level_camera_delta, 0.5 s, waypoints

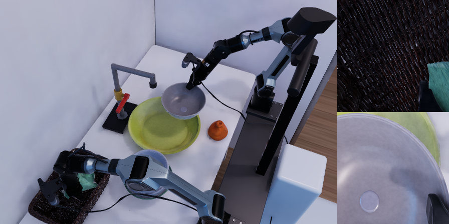R 92 1021 969, -51 86 -9, 33 28 90, 6. L -355 1127 536, -13 99 4, -64 -11 76, 29. Camera 1186, 0 78 63, 100 0 0

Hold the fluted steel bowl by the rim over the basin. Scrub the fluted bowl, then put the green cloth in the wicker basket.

R500500500500500500494 L501506499500500499528
